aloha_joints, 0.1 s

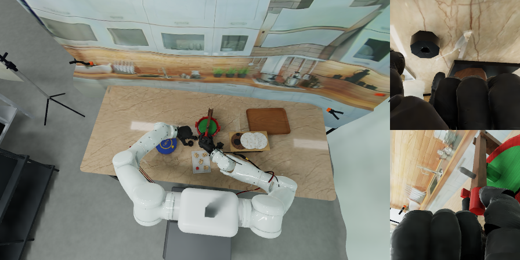R joints -58 -54 10 -98 -160 -7 15, 461 12 141, 96 -11 -25, -11 -99 -1, 16, tips -24 -120 185, -8 -149 196, -24 -119 108, -11 -113 98, 0 -120 88. L joints 42 -49 -12 -65 62 -39 18, 441 113 47, -24 -20 -95, 64 -77 0, 46, tips -54 123 202, -42 175 198, -32 128 106, -16 126 95, -5 130 83. Camera -38 54 1332, 40 2 -92, 9 -100 1
[0.739, -0.854, -0.218, -1.135, 1.085, -0.689, 0.319, 0.50, -0.054, 0.123, 0.202, -0.042, 0.175, 0.198, -0.032, 0.128, 0.106, -0.016, 0.126, 0.095, -0.005, 0.130, 0.083, -1.010, -0.940, 0.177, -1.717, -2.796, -0.116, 0.266, 0.17, -0.024, -0.120, 0.185, -0.008, -0.149, 0.196, -0.024, -0.119, 0.108, -0.011, -0.113, 0.098, 0.000, -0.120, 0.088]

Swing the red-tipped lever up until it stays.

[0.742, -0.782, -0.244, -1.244, 1.015, -0.654, 0.230, 0.54, -0.054, 0.123, 0.202, -0.041, 0.174, 0.197, -0.032, 0.128, 0.106, -0.016, 0.126, 0.095, -0.005, 0.130, 0.083, -0.989, -0.939, 0.152, -1.722, -2.775, -0.116, 0.285, 0.03, -0.024, -0.120, 0.185, -0.008, -0.149, 0.196, -0.024, -0.119, 0.108, -0.011, -0.113, 0.098, 0.000, -0.120, 0.088]
